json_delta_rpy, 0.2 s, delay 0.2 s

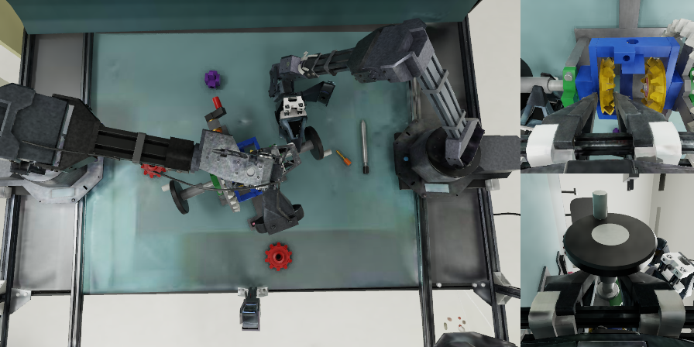R 15 -108 92, -98 -13 13, 13 2 99, 23. L -32 -23 128, 22 -1 -98, -34 94 -9, 19. Camera -161 -10 797, 16 -2 -99, -2 -100 2

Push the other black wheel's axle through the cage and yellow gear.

{"right": {"grip": 0.27}, "left": {"grip": 0.30}}
